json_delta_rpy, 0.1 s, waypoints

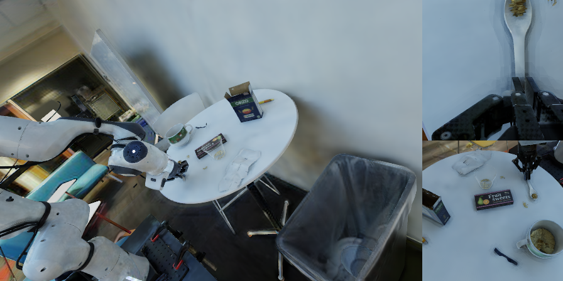R 404 11 17, 27 49 -83, 86 -50 -1, 10. Camera 226 -758 515, 40 77 -50, 60 -63 -50

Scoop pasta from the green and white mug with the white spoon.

{"arm": {"position": {"x": 0.9, "y": -2.6, "z": -3.6}, "rotation": {"roll": -1.4, "pitch": -0.1, "yaw": 0.3}, "grip": 0.00}}
